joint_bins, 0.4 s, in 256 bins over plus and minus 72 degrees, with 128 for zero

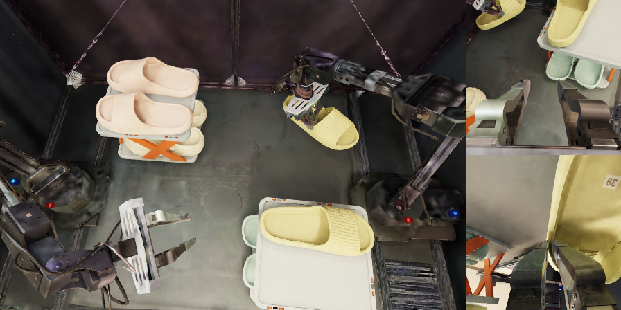R joints -45 15 8 3 92 -7, 214 -238 113, -34 -27 -90, 76 -65 -10, 5. L joints -42 -4 6 49 76 114, -138 68 303, 37 -66 -65, -92 -36 -17, 34. Camera -218 -23 850, 40 2 -91, 4 -100 0

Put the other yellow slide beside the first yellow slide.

154 112 123 134 148 142 0 128 128 128 128 128 128 138
